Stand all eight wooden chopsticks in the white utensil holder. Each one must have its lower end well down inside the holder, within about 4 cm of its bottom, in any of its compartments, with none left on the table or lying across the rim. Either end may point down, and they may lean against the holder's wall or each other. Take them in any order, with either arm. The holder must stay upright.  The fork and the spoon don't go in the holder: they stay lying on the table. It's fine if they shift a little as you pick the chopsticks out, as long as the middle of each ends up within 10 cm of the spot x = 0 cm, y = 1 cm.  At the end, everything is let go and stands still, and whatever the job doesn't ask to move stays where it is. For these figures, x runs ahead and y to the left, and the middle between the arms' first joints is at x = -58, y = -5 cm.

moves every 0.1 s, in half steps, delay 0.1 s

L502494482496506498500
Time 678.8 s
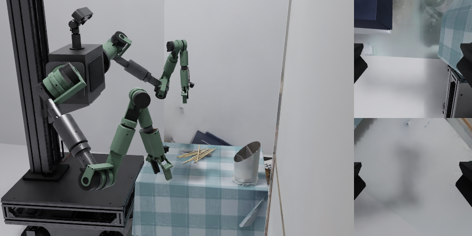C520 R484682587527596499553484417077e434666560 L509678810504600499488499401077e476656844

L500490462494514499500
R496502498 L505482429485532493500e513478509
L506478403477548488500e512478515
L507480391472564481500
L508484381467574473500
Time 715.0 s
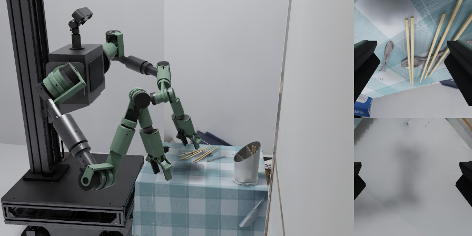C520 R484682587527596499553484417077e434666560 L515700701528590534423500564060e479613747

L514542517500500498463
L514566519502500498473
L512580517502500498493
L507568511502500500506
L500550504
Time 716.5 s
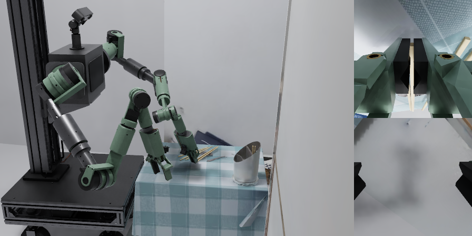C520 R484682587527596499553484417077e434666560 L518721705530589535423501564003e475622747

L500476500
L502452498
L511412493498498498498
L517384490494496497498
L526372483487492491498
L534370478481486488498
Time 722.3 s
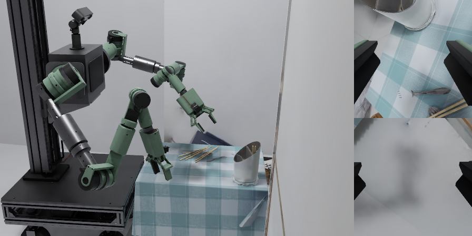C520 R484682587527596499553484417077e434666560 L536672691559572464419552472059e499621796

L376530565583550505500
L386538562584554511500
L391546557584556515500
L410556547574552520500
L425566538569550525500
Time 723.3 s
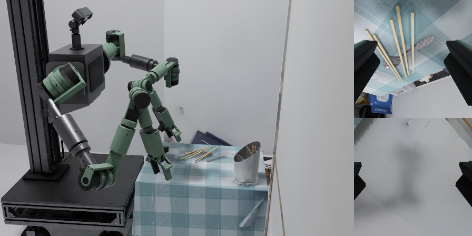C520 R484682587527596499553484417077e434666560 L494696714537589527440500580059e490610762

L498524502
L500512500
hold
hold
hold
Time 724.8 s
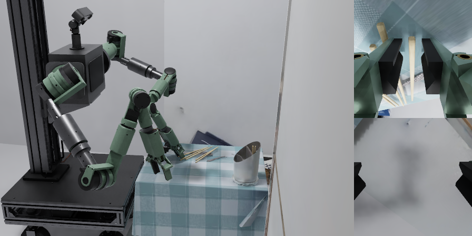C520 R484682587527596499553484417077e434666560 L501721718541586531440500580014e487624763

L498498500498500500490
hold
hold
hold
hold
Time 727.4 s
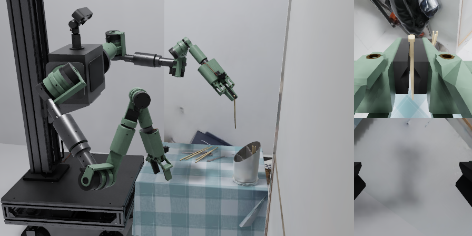C520 R484682587527596499553484417077e434666560 L563629673560563451424526440003e500605784

L597498424463486512498
L570504438481494506498
L544508455
L520506476
L503500494
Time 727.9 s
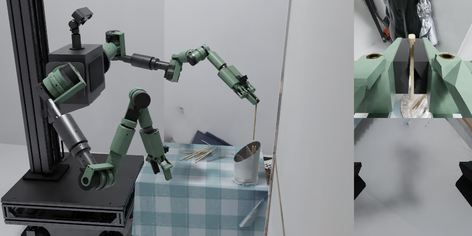C520 R484682587527596499553484417077e434666560 L582630659560555443429506430003e496608772

hold
hold
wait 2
L500526502
L500552504
L500594504
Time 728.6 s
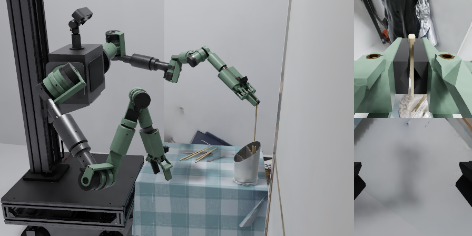C520 R484682587527596499553484417077e434666560 L582632658560555442428506431003e495610772

L500620504
L498632502
L498630500
L500610502
L498586500
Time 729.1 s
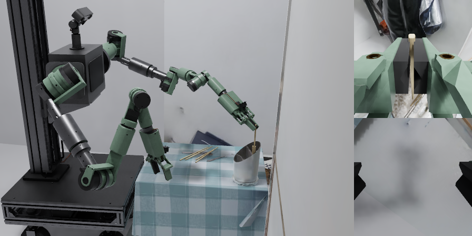C520 R484682587527596499553484417077e434666560 L583662659561555443428506430003e492625774

L498558500
L498540500
L500520500500500500514e502496502
L500508500500500500512e506488503
L500500500500500500510
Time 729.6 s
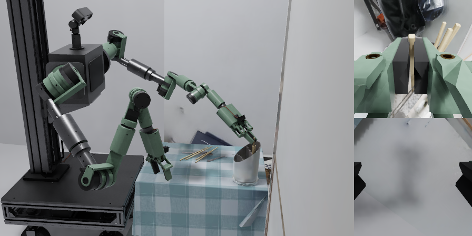C520 R484682587527596499553484417077e434666560 L582674658560556443428506430008e489631773

hold
hold
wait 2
L482494516
L463490532
L436490561510502497540
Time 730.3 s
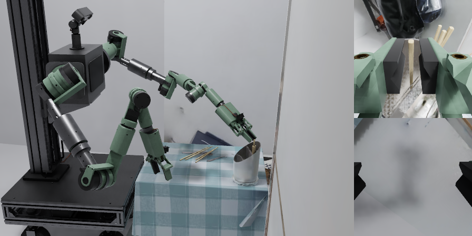C520 R484682587527596499553484417077e434666560 L579672660560555442428506431014e491630777

L412488579519506494540
L396492581537514490537
L392498580551520489517
L387500572559526490506
L384504568565532489500
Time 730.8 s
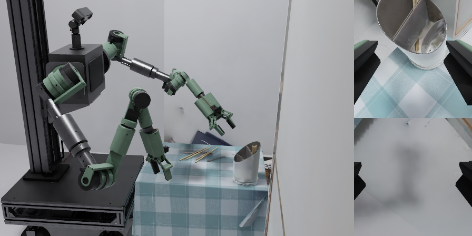C520 R484682587527596499553484417077e434666560 L553671679558567454422530446059e496630792

L384510566571538491500
L382516564576542494500
L381520559576548500500
L381526555579552504500e486454419
L389536552579554510500e475468414
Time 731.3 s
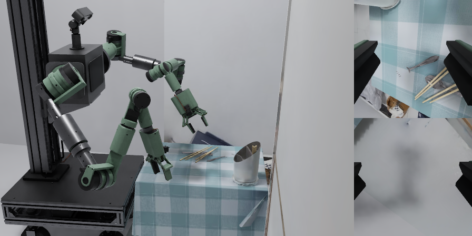C520 R484682587527596499553484417077e434666560 L522676696550586487415551510059e498614782

L392544545578556518500
L414554539569552521500
L429564531563548524500
L460558518544532518500
L478546504526520513500
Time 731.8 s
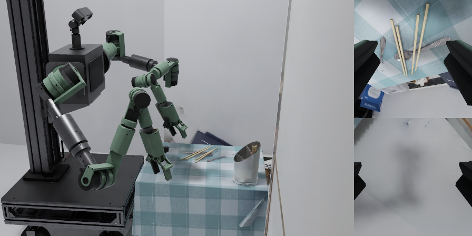C520 R484682587527596499553484417077e434666560 L499690706537590523431509572059e489610761

L494538503511508507500
L498536500
L498532500
L498526500
L500512500e500496496
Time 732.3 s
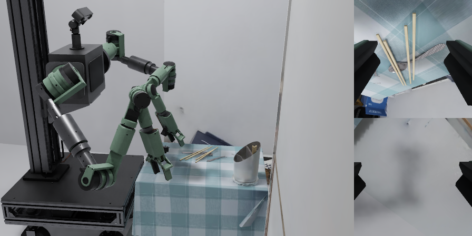C520 R484682587527596499553484417077e434666560 L497699707534589529435500576059e486614757

Le500490496
hold
hold
hold
L513518513504500498466
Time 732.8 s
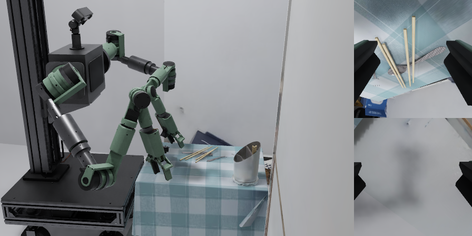C520 R484682587527596499553484417077e434666560 L497701707534589529435500576059e486615757

L527536525506502495466
L529564527505500493475
L527584525505500493495
L514574517504500498506
L505554508
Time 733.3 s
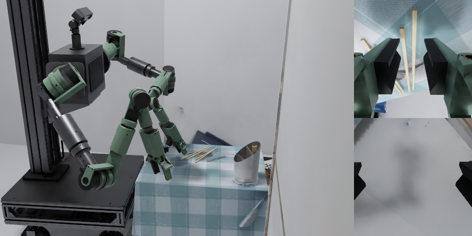C520 R484682587527596499553484417077e434666560 L504714713538586533435500576023e485621758

L500538502
L500526502
L500514500500502500476
L500504500500502500476
L500500500500500500486
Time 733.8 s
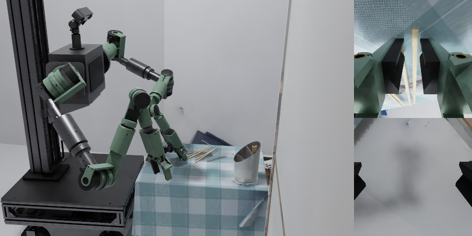C520 R484682587527596499553484417077e434666560 L504721713539586532436500577009e483625758

hold
hold
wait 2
L500476500
L502450498
L513408491496498498498
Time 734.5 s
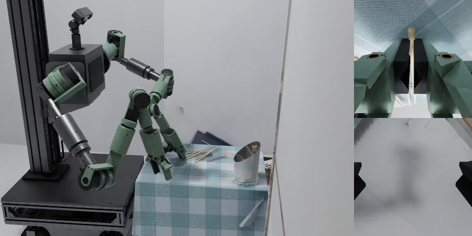C520 R484682587527596499553484417077e434666560 L504720713539586533436500577003e483625758

L521378486494496497498
L536366478483488492498
L542368474474482487498
L551370469466476483498
L556374462458472482498
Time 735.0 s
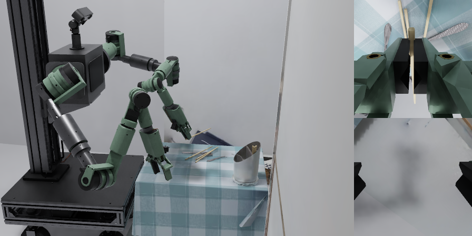C520 R484682587527596499553484417077e434666560 L510691708541588526430512570003e490608762

L566378459450468483498
L570384457444466484498
L575390452438462484498
L579394448432460487498e521500550
L585402443427460491498e519518552
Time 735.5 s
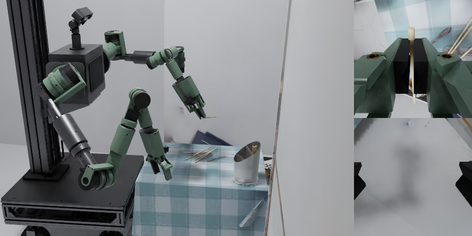C520 R484682587527596499553484417077e434666560 L529656696552585494417552522003e498597775

L591412442423458496498
L596420440420460502498
L600428435418462506498
L606442433419466510498
L607454429421470512498
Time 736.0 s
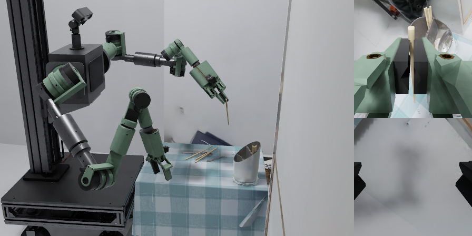C520 R484682587527596499553484417077e434666560 L554634679561567457422541453003e501605786

L607476429435478513498
L605490425449486511498
L578504438475494507498
L551510452494500503498
L521504474
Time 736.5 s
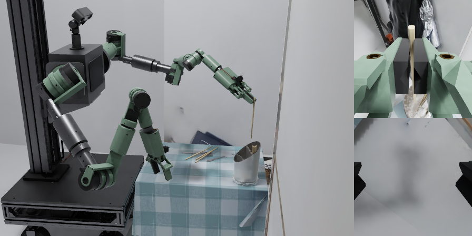C520 R484682587527596499553484417077e434666560 L579630664564550441430507429003e498615781

L503498492
hold
hold
L498518500
L498538504
L498572504
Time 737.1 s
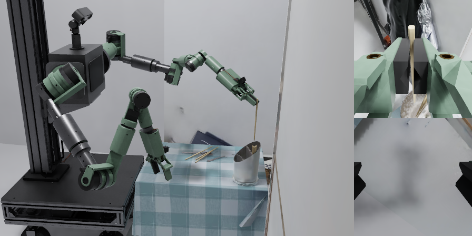C520 R484682587527596499553484417077e434666560 L581632660563549440429507430003e497615778

L500596502
L500610502
L498610500
L498606500
L498600500
